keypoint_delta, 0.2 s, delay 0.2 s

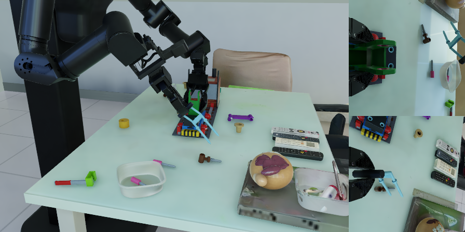R 30 377 999, 56 82 12, 5 11 -99, 15. L 77 466 1233, -16 71 -69, -98 -1 21, 42. Camera 556, 0 37 93, 100 0 0

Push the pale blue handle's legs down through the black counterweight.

R537480514448513534446518566 L500500500541500491459500509
